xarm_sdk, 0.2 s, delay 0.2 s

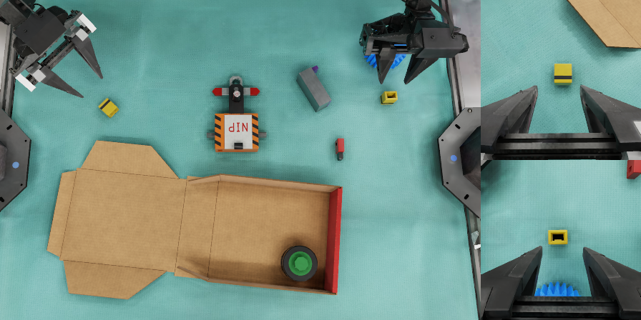R 152 -289 65, -52 0 -86, 0 100 0, 41. L 141 265 66, -45 -53 -71, -75 66 -1, 43. Camera -160 13 786, 22 -2 -98, -1 -100 2
right.set_servo_cartesian([152.2, -288.8, 65.2, 179.8, -31.2, -179.8])
right.set_gripper_position(523)
left.set_servo_cartesian([141.0, 265.3, 66.5, -179.1, -44.4, -131.7])
left.set_gripper_position(560)

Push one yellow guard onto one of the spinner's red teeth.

right.set_servo_cartesian([143.6, -294.9, 38.4, 180.2, -30.9, -178.0])
right.set_gripper_position(542)
left.set_servo_cartesian([141.0, 265.2, 66.5, -179.1, -44.4, -131.7])
left.set_gripper_position(568)
